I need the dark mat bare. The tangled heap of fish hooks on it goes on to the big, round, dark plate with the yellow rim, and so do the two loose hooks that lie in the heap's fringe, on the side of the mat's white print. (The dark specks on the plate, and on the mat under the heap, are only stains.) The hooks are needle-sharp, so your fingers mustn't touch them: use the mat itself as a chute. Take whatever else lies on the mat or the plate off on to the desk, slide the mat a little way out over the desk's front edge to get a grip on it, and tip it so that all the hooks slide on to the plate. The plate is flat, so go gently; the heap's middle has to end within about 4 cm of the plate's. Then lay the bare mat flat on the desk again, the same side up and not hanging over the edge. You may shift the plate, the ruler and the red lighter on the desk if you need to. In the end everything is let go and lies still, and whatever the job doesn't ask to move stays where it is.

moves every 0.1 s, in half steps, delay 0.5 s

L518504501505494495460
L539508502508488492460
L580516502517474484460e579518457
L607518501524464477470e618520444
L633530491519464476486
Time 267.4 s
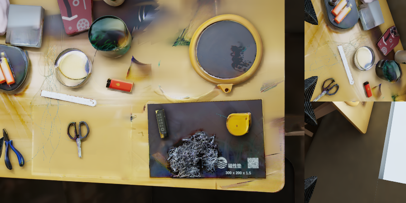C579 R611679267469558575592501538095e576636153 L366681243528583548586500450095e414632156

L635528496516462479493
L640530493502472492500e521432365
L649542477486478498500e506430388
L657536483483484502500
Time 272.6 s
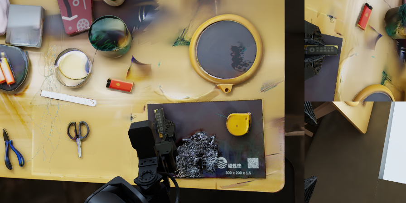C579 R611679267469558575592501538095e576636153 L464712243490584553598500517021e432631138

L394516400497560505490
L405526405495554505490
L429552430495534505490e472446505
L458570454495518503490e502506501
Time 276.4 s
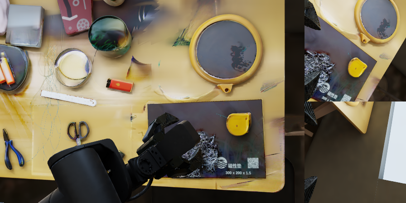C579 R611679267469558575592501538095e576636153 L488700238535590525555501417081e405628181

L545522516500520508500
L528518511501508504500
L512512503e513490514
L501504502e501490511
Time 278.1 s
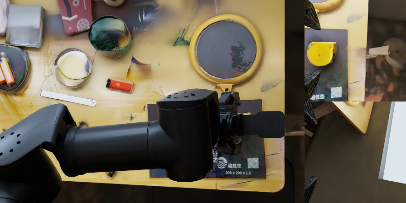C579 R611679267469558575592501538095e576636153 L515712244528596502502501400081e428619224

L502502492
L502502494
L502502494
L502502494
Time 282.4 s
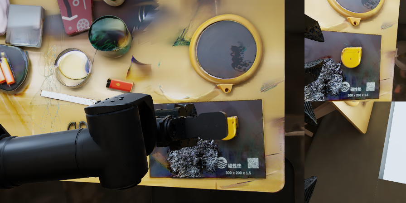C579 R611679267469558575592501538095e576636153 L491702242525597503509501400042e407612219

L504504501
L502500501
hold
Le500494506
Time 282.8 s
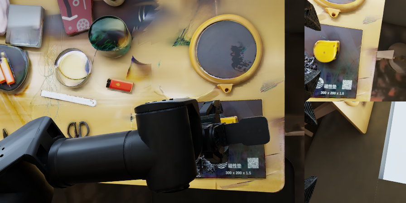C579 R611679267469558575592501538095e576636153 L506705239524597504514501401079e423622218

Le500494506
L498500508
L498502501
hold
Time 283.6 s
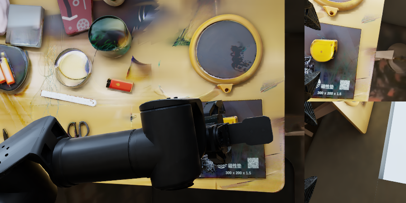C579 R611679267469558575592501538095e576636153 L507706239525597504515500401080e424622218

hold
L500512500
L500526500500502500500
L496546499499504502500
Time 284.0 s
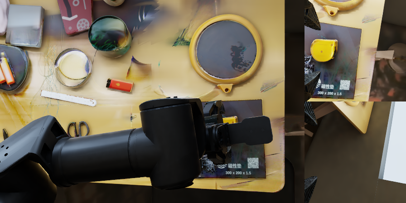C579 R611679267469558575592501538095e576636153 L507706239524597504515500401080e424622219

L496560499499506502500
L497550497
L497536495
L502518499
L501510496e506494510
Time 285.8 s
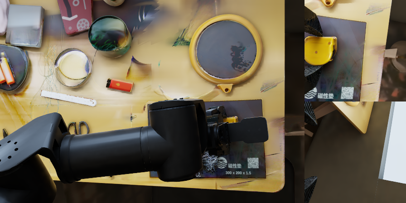C579 R611679267469558575592501538095e576636153 L507719239524597503512500401058e425621220

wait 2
L500484500
L500468500
L497438505
L491418510
L464430528
L438450542
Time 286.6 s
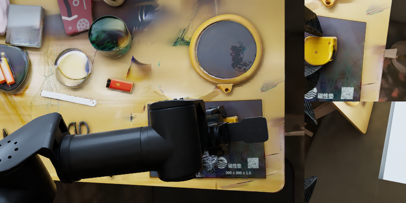C579 R611679267469558575592501538095e576636153 L507719239524597503512500401058e425621220

L401476549
L387490545
L367498527501502502490
L363498510
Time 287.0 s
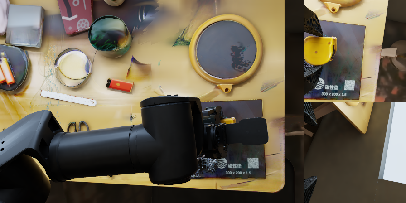C579 R611679267469558575592501538095e576636153 L504707239524597502512499401058e421618221

L361498493
L359498486499502502490
L358500482
L360500480499502502490
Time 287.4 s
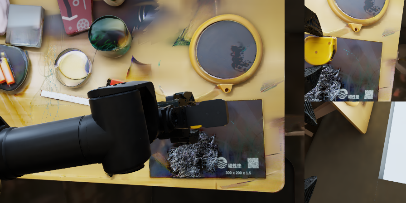C579 R611679267469558575592501538095e576636153 L485703247525597503512500401058e404607220

L380516483e455468426
L402532487e473486445
L444558485
L471576491498500501490
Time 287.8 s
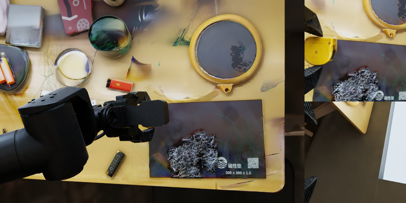C579 R611679267469558575592501538095e576636153 L458703247524597503510501400058e386594209

L494566490
L498548491
L499526496
L501512496
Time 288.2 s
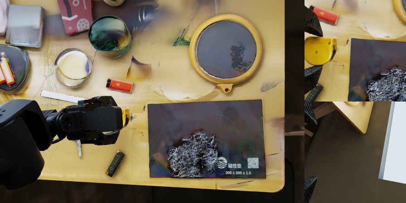C579 R611679267469558575592501538095e576636153 L436707245524597503509501400058e378588197

L501504498
hold
hold
hold
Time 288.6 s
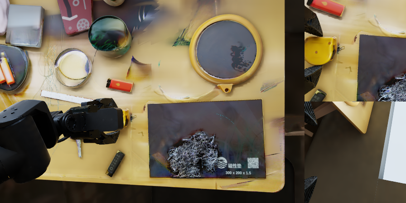C579 R611679267469558575592501538095e576636153 L434718244524597503508501400058e380592199

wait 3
R496500491500498500500 L500500500500500500523
R490502483500496500500 L500500500500500500523
R482504466499492502500e522480454 L500496500500500500521
R477504453499488502500e530472442 L500490500500500500510
R471512430496484499500 L500466500
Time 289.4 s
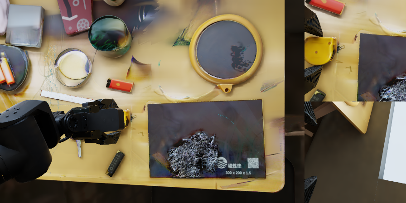C579 R611679267469558575592501538095e576635152 L434719244524597502508500400058e380593199

R462512424498482501500 L501446502
R454514414497482505500e511458426 L517438513502488499500
R451516409497484505500e515450419 L533438517503476497500
R445524401496488507500 L557458525505460495500
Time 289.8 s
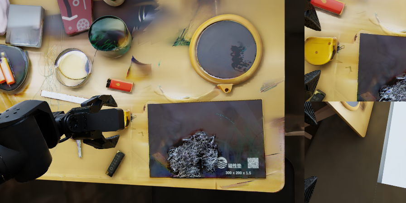C579 R608678263465557574591501542095e577634148 L434719244524597502508500400079e380592199

R438524403497494510500 L572478531507448496500
R430528412498502514500e467454429 L587494525505444495500
R427530417499508518500e468448432 L589498523505440495500e540574512
R421538415496514522500 L585502524503438495500e547584504
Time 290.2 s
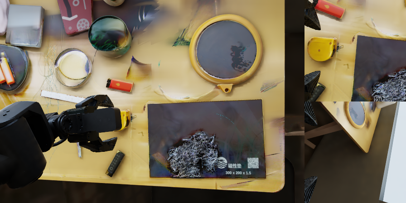C579 R600680249455556569585503553095e579627135 L436710243524597503515500401081e378590198

R419540421498522524500 L586504520504438493500
R417538429500526525500e466446450 L584506520503438495500
R418540427498524524500e489442454 L586506518502438494500
R420540426496520524500 L586506520502438492500
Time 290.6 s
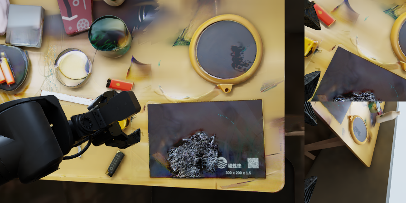C579 R588683233449552569583508555095e574619122 L450706249522596517552504414081e382596201

R428536434496518522500 L586504520504440493500
R443530450497518518500e495480486 L583506515503442495500e590580470
R451526458498514514500e503486490 L582506511502444492500e600576466
R463518468497508510500 L561506505500458494500
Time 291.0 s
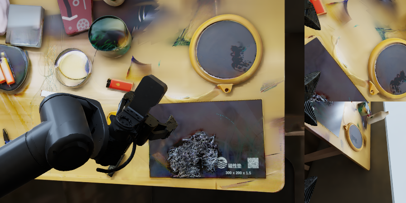C579 R572689220453543578589521542095e565611112 L467706255514594530585505447081e393612201

R473514476498506508500 L541504502499474496500
R488506489e513496499 L515500506501488498500
R493504494e519496499 L504500501
R497500495
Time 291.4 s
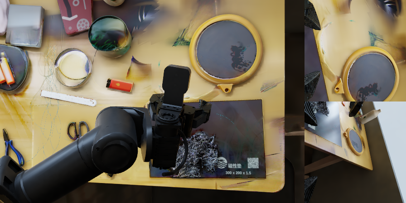C579 R560695209459537583590533529095e563605108 L483706260502593537599503488081e409627198

R499500498
hold
hold
hold
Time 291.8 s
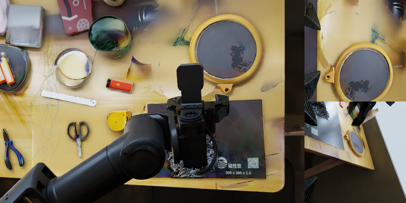C579 R556697206461536585589537526095e563604108 L490707261498593537600500504081e419633195

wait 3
R497504495499500502460 L500506500500500500460
R494506492499502504460 L500512500500500500460
R492508490498502506460e530498504 L502524499500500500460
R492508492498502506460e542498505 L505534497500500500474
R486514482498498508470 L505540495500500500486
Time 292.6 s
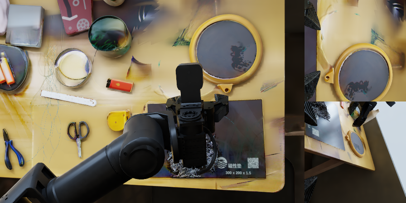C579 R556697205460536584589537526095e565604108 L490707261498593537600500504081e419633195

R483516477497502510480 L503538495500502500494
R483518477497504512490 L503532495
R481518477498506514500e524512512 L505526497
R481522477498506514500e531516516 L505518497
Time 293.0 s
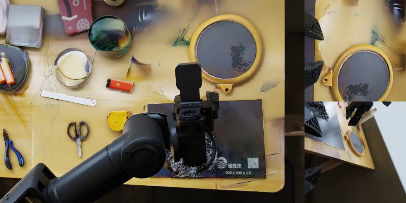C579 R555698204461535585588540524050e566604108 L489711262497592538600501505037e419633195

R473526470496500514500 L505512495
R473524470497502518500 L505508489
R473526470497506520500 L504510478
R473530470494506521500e507526520 L505508466
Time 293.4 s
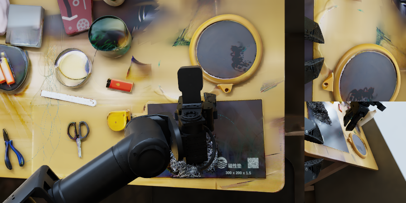C579 R552701200461533586586547521031e568605109 L489717261497592538600501505031e421634194

R471528470494506521500e512526524 L505508458
R468526471494498521500 L505508456e500508469
R469522477494498521500 L505508456e500508467
R475520485493498521500 L506510452
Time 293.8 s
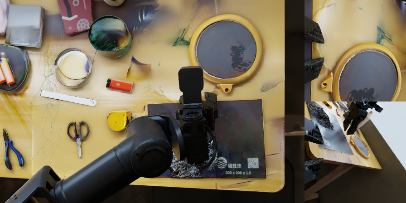C579 R548705194459530586580557518031e571608111 L489718262497592539600501505031e421634194

R473520485492498523500e515518521 L506508452
R476516488492496523500e525518523 L504508453
R474516489492490523500 L506508454
R478510496492490523500 L506508454
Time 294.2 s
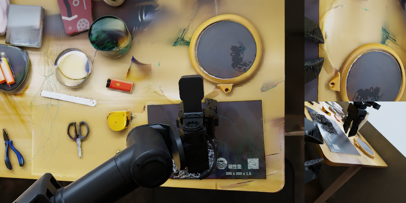C579 R543710188458528586571569513031e571613115 L489718257497592540600501505031e420635190

R482510499492490523500 L506508452
R481506501492488523500 L504508452
R483508504492488523500 L504508453
R484506506493488521500 L505508456e502504469
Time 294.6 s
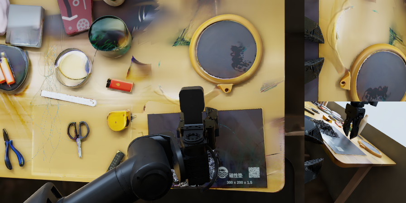C579 R538714184452525584558581509031e573616118 L490718251497592540600501505031e420636186

R483506508491488520500 L505508458e504504470
R486504507491486520500e531516533 L505494466
R485502509493486521500e527520538 L504478476
R486504507493486519500 L493448496499506498500
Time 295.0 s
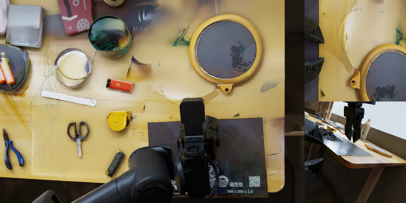C579 R533716183442522578543590507031e577618122 L490718246497592540600501505031e418636182

R488504507494490517500 L480424511503512497500
R492504508494492515500 L439428521509530496500
R492504508495492513500 L408442520514546495500e373418502
R492504508497492512500 L375454519515554500500e358384496
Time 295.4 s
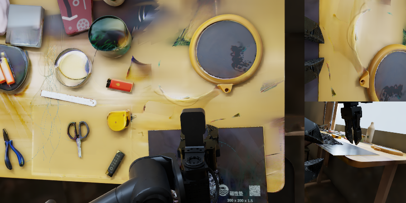C579 R530717184433517572528596503031e582621127 L490717240497592538600501505031e417636179

R492502506497492512500 L373456511515558498500
R494504507496494509500 L369460511515556500500
R496502507498496506500 L372464506513554499500
R498502506499498504500 L402472503508542500500
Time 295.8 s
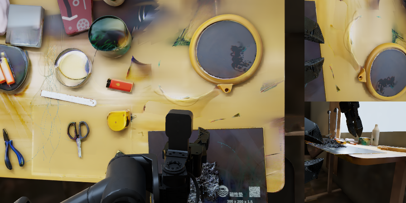C579 R527717184426512566515599499031e584624132 L483706241506591540599498489031e404628180

R497502503498498506500 L428484498506528502500
L469492498502514501500
R499500504 L486502492
L503502495
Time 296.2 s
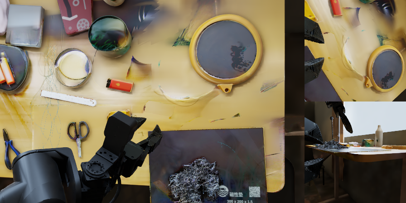C579 R525718185422509562508600496031e584627137 L458697244527586543586498450031e379600179

L505500497
L505500497
L505500497
L503500497
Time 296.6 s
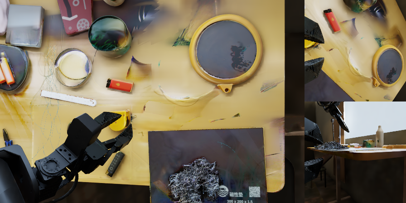C579 R525718185421507561506600496031e584628139 L446694244533585541576501435031e372582180

hold
hold
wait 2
R490500508
R480502513501498502500
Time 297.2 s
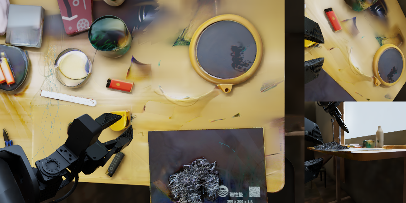C579 R525718185421507561505600496031e584628139 L446694244534585540576501435031e372582180

R466500526503498505500
R457502532503500503500
R452502535505500503500
R452502533505500505500
R463502532
R471500524503498503500
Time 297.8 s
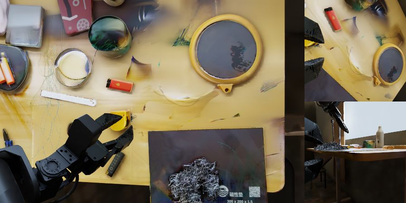C579 R523718187421506561504600496031e582629140 L446694244534585540576500435031e372582180

R485502509
R493502502
hold
hold
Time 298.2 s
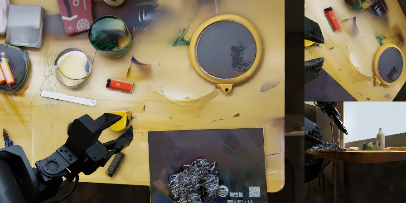C579 R514718194421501561501600499031e577632144 L446694244534585540576500435031e372582180

hold
R499500498500500500469
R501500498500500500469
R501500498500500500478
